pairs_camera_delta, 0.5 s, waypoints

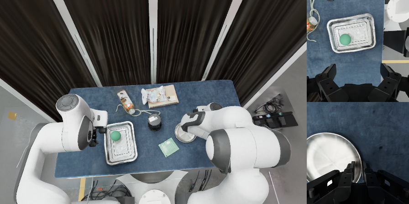R 266 179 1191, -10 46 88, 99 -4 14, 14. L -262 145 885, 1 44 90, 5 90 -44, 85. Camera 1171, -1 -45 -89

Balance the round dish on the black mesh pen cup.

R: position x=+7 y=-2 z=-7 rotation rx=-2.2 ry=-17.9 rz=+9.1 grip=-13 | L: position x=+0 y=+0 z=+2 rotation rx=+0.0 ry=-0.2 rz=-0.4
